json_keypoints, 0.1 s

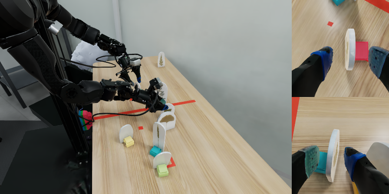R 422 -95 82, 87 -10 -49, -7 -99 7, 27. L 335 115 86, 32 -56 -76, -87 -50 0, 40. Camera 196 -592 526, 21 78 -59, 96 -27 0
{"right": {"points": [317.9, -83.5, 140.3, 423.8, -72.1, 80.3, 420.3, -118.8, 83.6]}, "left": {"points": [296.5, 183.0, 177.4, 309.3, 100.4, 86.2, 361.6, 130.5, 86.2]}}

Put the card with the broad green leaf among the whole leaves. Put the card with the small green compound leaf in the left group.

{"right": {"points": [321.7, -84.5, 133.3, 427.6, -73.3, 73.3, 423.9, -119.9, 76.3]}, "left": {"points": [299.1, 180.8, 169.5, 315.5, 102.0, 77.2, 358.4, 126.2, 77.3]}}
